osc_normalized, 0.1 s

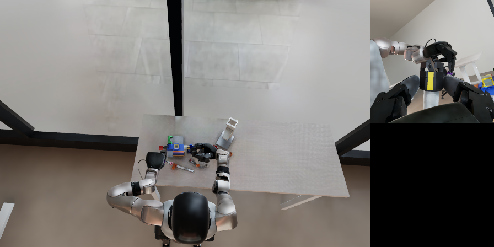R 322 -13 170, -40 85 33, 78 51 -37, 33, tips -12 62 129, -13 103 126, -47 42 59. L 278 146 153, 28 -20 -94, 92 -22 32, 14, tips 5 73 122, 6 94 129, 45 42 56. Camera -99 14 1254, 48 3 -88, 6 -100 1

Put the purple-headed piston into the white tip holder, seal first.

[0.000, 0.000, 0.000, 0.000, 0.000, 0.000, 0.61, 0.000, 0.000, 0.000, 0.000, 0.000, 0.000, 0.000, 0.000, 0.000, 0.015, -0.037, 0.073, 0.052, -0.040, -0.069, 1.00, 0.000, 0.000, 0.000, 0.000, 0.000, 0.000, 0.000, 0.000, 0.000]
